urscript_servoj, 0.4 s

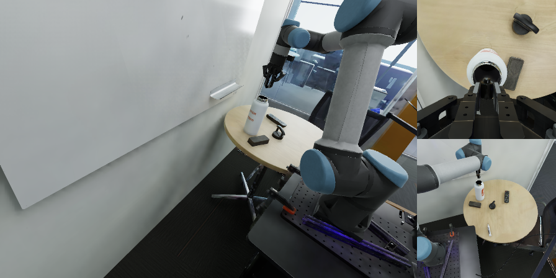R joints -229 -65 82 -108 -90 50, 408 532 311, 1 0 -100, -16 -99 0, 16. Camera -681 169 625, 71 42 -56, 61 -77 20
servoj([-3.9974, -1.1264, 1.4377, -1.8888, -1.5724, 0.8738])
rq_move(206)

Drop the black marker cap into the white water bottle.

servoj([-3.9923, -1.1103, 1.4719, -1.9342, -1.5719, 0.8789])
rq_move(254)
